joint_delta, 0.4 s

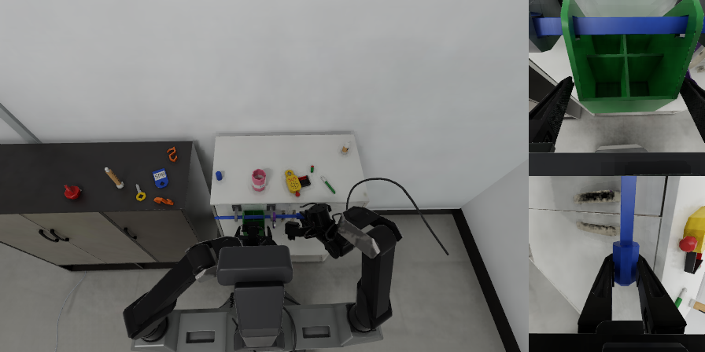R joints 28 113 -20 -53 -5 -71, 330 -167 -16, 67 30 -68, 71 -1 70, 22. L joints -64 137 -49 -41 52 -41, 302 11 -56, 86 -2 -50, -3 -100 0, 101. Camera -81 -7 958, 52 -3 -86, -4 -100 1

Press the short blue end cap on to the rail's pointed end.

R500500500500500500478 L472425523594534439490
